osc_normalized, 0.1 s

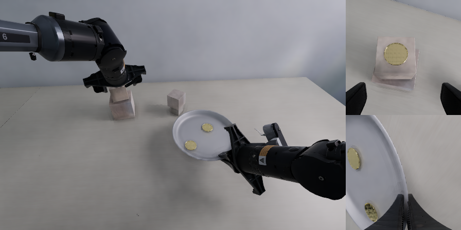R 245 -151 67, 55 34 -76, -66 -38 -65, 3. L 448 155 166, 59 20 -78, 35 -93 3, 82. Camera 16 -16 443, 72 1 -69, -1 -100 -2

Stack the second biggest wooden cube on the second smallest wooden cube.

[0.000, 0.000, 0.000, 0.000, 0.000, 0.000, 1.00, 0.000, 0.001, -0.004, 0.002, -0.003, 0.005, -0.65]
